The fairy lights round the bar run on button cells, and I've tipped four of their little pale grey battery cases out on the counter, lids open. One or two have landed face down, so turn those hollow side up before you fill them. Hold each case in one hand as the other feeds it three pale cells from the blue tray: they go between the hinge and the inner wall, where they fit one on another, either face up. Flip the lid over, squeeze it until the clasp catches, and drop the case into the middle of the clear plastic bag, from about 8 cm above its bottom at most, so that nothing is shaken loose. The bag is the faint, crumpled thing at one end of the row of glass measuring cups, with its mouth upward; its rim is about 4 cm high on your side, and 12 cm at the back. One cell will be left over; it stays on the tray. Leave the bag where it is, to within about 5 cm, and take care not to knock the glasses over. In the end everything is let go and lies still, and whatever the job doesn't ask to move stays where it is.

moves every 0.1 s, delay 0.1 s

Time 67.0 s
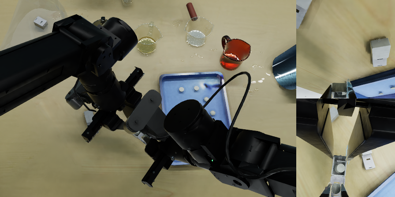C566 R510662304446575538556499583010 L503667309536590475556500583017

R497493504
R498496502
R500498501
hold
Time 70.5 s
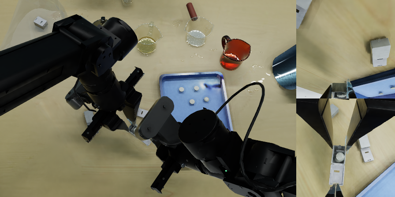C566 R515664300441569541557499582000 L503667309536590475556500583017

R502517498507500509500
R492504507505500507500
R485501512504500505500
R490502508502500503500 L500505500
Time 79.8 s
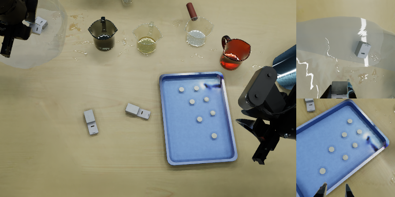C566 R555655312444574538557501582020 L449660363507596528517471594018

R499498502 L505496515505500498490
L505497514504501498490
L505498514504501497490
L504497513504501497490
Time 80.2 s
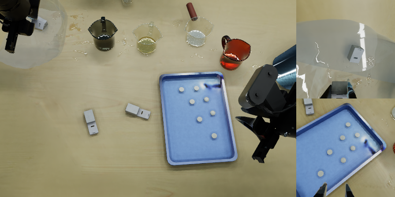C566 R555654313444573539557500582020 L449662366505596529516471594018

L504497513504501497490
L504497513504501497490
L505496512504501497490
L505494511504501497490
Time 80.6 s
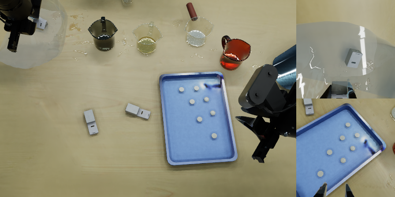C566 R555654313444573539557500582020 L449664368505596529516471594018

L504492509504501497490
L504491508504501497490
L504491508504501497490
L504491507504501497490
L504491507504501497490
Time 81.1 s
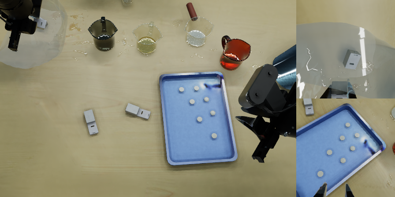C566 R555654313444573539557500582020 L449664369505595530516470594018

L504493505503501497490
L503494503502501498490
L502496502
L501496501
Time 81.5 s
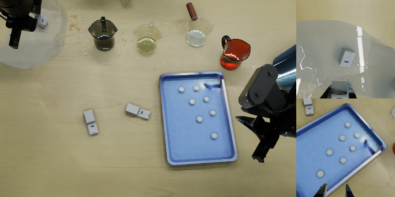C566 R555654313444573539557500582020 L450663370508595531516468593018

L501498501
hold
hold
hold
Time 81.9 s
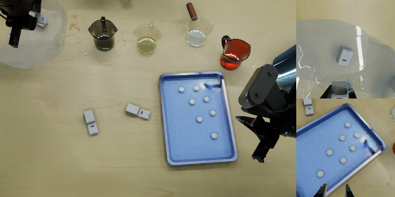C566 R555654313444573539557500582020 L450662370508594532516467593018

L500500500500500500514
L500500500500500500512
L500500500500500500508
hold
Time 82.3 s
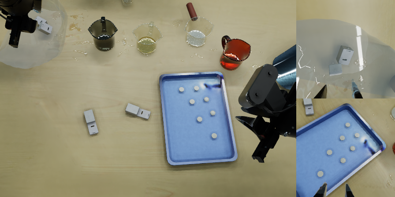C566 R555654313444573539557500582020 L450662370508594532516467593028

hold
hold
L500489490499507501500
L500478480497514501500
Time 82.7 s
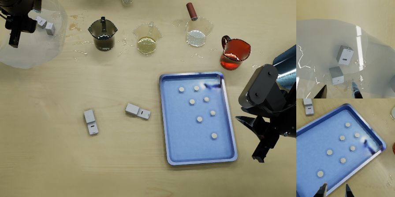C566 R555654313444573539557500582020 L450662370508594532517467593028

L499476469495518502500
L498483463494520503500
L499494473495514502500
L500496474494514502500
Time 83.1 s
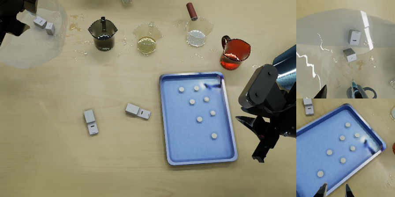C566 R555654313444573539557500582020 L450653360513596526538471588028

L500493472494517503500
L512492470494520504500
L525493473494521504500
L534498476494521504500
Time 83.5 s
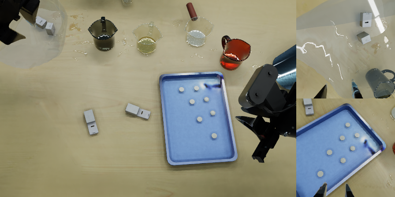C566 R555654313444573539557500582020 L454649351515597517558477579028

L533501477495520504500
L521505484496513504500
L520505484496512505500
L524505483496514506500
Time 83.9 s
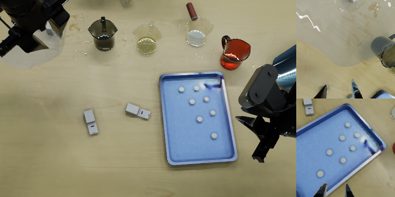C566 R555654313444573539557500582020 L465648345515598511573482566028

L521505485496512505500
L521505484496513504500
L523504482496515506500
L520504484497513505500
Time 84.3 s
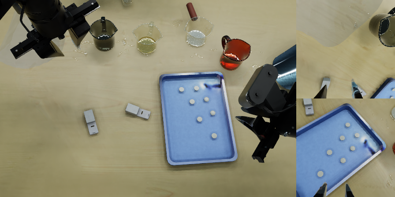C566 R555654313444573539557500582020 L474648341513599507583486554028

L522505483497513505500
L523505483497514506500
L520505485497512506500
L521505484497513506500
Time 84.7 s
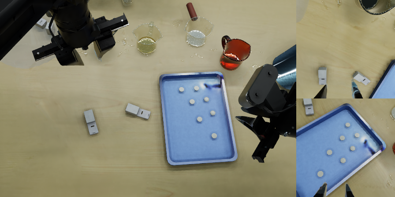C566 R555654313444573539557500582020 L486648334509600502593491535028

L522504484498514507500
L519504485498512506500
L520507483498514506500
L521509484499516507500
